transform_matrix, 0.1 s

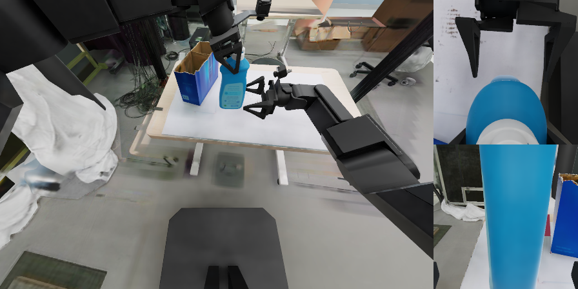R 600 -76 153, 6 100 -6, 100 -6 0, 98. L 610 -23 263, 0 -39 -92, -100 -1 0, 51. Base. Camera 219 26 485, 50 0 -87, 0 -100 -1
right matrix: 0.006 0.998 0.063 0.600 0.061 -0.064 0.996 -0.076 0.998 -0.002 -0.062 0.153; gripper: 0.098
left matrix: 0.010 -1.000 0.000 0.610 -0.919 -0.009 -0.395 -0.023 0.395 0.004 -0.919 0.263; gripper: 0.051
base: 0.000 0.000 0.000

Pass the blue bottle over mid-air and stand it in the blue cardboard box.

right matrix: -0.009 0.991 0.131 0.605 0.051 -0.130 0.990 -0.111 0.999 0.016 -0.050 0.164; gripper: 0.100
left matrix: 0.064 -0.998 0.017 0.623 -0.920 -0.066 -0.385 -0.013 0.386 0.009 -0.923 0.283; gripper: 0.009
base: 0.000 0.000 0.001
